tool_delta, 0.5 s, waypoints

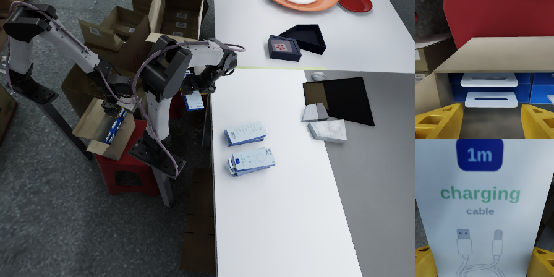R -5 762 628, -44 88 16, 85 35 38, 66. L -334 930 643, 2 100 0, -26 1 -97, 46. Camera 865, 6 87 48, 100 -7 0

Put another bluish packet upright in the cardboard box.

R548397540527529398495 L488496382501521497505
